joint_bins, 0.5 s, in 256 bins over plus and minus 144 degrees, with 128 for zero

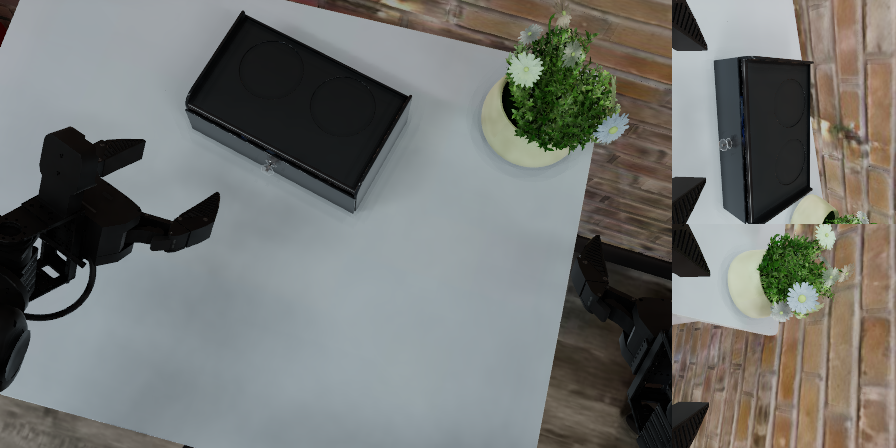R joints 4 -13 -9 -147 -33 81 -11, 478 -218 130, 81 15 -57, 17 -98 -2, 108. L joints 19 26 31 -145 31 74 -24, 410 298 107, 72 -31 -62, -33 -94 9, 108. Camera 157 37 1010, 26 8 -96, 30 -95 0

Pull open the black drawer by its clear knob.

128 128 128 128 128 128 128 255 124 129 117 129 129 129 138 255
